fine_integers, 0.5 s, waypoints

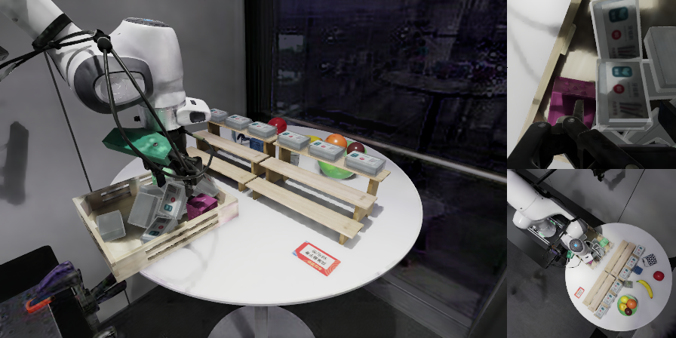R 444 33 98, 4 11 -99, -38 92 9, 69. Camera 200 -490 453, 60 64 -49, 73 -69 -1
44355,3307,9837,-5966,30189,1565,6926

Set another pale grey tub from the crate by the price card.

44481,3991,8174,-6050,29834,1709,6956
